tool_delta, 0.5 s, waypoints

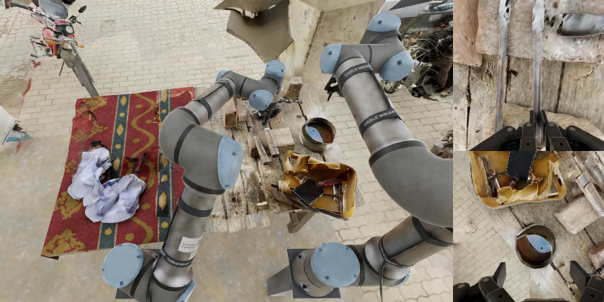R 440 679 657, 0 100 -1, -90 0 44, 87. L 187 895 740, 0 100 0, 97 0 25, 11. Camera 990, 1 84 54, 100 -1 0

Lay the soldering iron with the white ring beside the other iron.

R500500500500500500501 L499499508500500500519
